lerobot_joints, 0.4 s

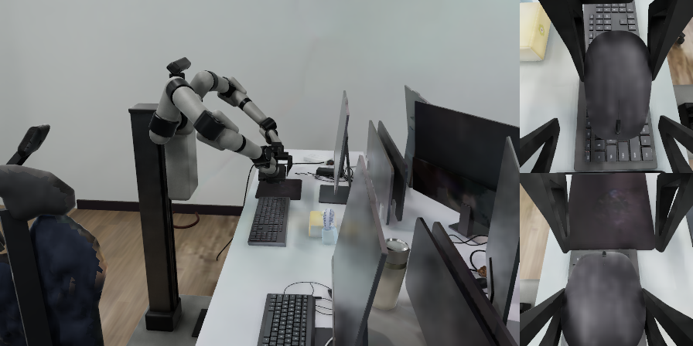R joints -66 44 -89 -106 44 6 -26, 358 42 143, 0 76 -65, 100 0 0, 64. L joints -50 70 -71 -112 31 -1 -43, 367 101 144, 2 -75 -67, -100 -1 -1, 89. Camera 496 -1749 822, -10 93 -34, 99 11 0
{"right_j1.pos": -66.2, "right_j2.pos": 44.3, "right_j3.pos": -89.1, "right_j4.pos": -105.5, "right_j5.pos": 43.9, "right_j6.pos": 6.4, "right_j7.pos": -25.8, "right_grip.pos": 71, "left_j1.pos": -50.0, "left_j2.pos": 69.8, "left_j3.pos": -70.9, "left_j4.pos": -111.7, "left_j5.pos": 31.4, "left_j6.pos": -1.2, "left_j7.pos": -43.3, "left_grip.pos": 99}

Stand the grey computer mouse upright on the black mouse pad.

{"right_j1.pos": -66.2, "right_j2.pos": 44.1, "right_j3.pos": -88.7, "right_j4.pos": -105.2, "right_j5.pos": 44.0, "right_j6.pos": 6.3, "right_j7.pos": -26.6, "right_grip.pos": 40, "left_j1.pos": -48.4, "left_j2.pos": 65.5, "left_j3.pos": -71.6, "left_j4.pos": -111.2, "left_j5.pos": 29.7, "left_j6.pos": 1.4, "left_j7.pos": -41.0, "left_grip.pos": 55}
